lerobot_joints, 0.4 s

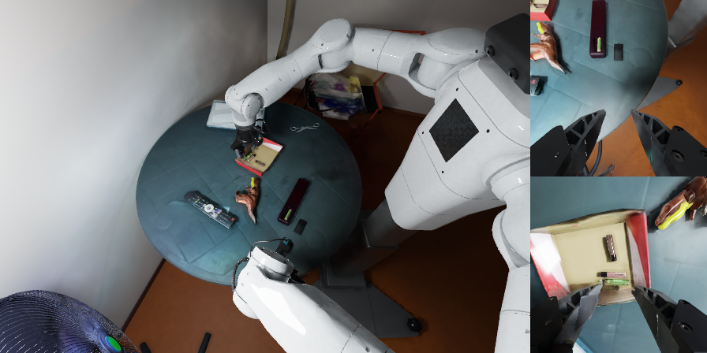R joints -9 -52 -18 -62 -7 -26 61, 508 -275 39, 1 0 -100, 64 77 1, 53. L joints 8 -33 13 -94 -17 4 -66, 367 176 85, -16 -34 -93, -90 44 0, 40. Camera 398 336 753, 3 -57 -82, -100 -5 0
{"right_j1.pos": -9.5, "right_j2.pos": -51.6, "right_j3.pos": -18.0, "right_j4.pos": -61.7, "right_j5.pos": -6.7, "right_j6.pos": -26.1, "right_j7.pos": 60.9, "right_grip.pos": 68, "left_j1.pos": 8.2, "left_j2.pos": -33.0, "left_j3.pos": 13.4, "left_j4.pos": -94.3, "left_j5.pos": -17.5, "left_j6.pos": 3.7, "left_j7.pos": -66.3, "left_grip.pos": 51}

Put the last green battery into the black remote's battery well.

{"right_j1.pos": -10.8, "right_j2.pos": -52.5, "right_j3.pos": -18.1, "right_j4.pos": -60.5, "right_j5.pos": -7.1, "right_j6.pos": -25.6, "right_j7.pos": 59.8, "right_grip.pos": 68, "left_j1.pos": 8.2, "left_j2.pos": -33.0, "left_j3.pos": 13.4, "left_j4.pos": -94.3, "left_j5.pos": -17.5, "left_j6.pos": 3.7, "left_j7.pos": -66.3, "left_grip.pos": 51}
